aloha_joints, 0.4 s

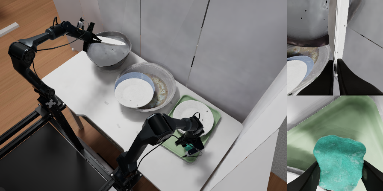R joints -22 113 -65 0 44 92, 330 -431 45, 3 0 -100, -92 40 -3, 56. L joints 11 83 -63 -39 39 -64, 400 289 278, 67 -28 -69, 74 24 63, 6. Camera -173 -561 1198, 42 37 -83, 66 -75 0
[0.195, 1.448, -1.103, -0.685, 0.685, -1.118, 0.06, -0.393, 1.965, -1.139, 0.008, 0.772, 1.607, 0.56]

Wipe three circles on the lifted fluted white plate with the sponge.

[0.251, 1.498, -1.161, -0.704, 0.775, -1.138, 0.00, -0.396, 2.011, -1.120, -0.001, 0.740, 1.601, 0.40]
